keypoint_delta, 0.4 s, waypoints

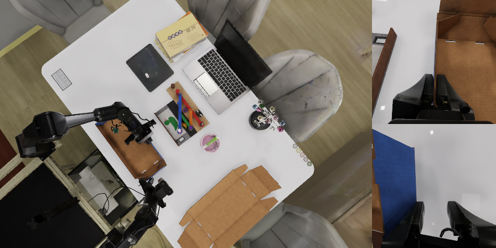R -141 1016 -189, -1 93 36, 59 30 -75, 34. L -177 1031 12, 39 75 -53, -79 -2 -61, 2. Camera 1063, 0 100 9, 100 0 0

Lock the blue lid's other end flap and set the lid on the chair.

R478484533503497506508499500 L495523503492508507485509501
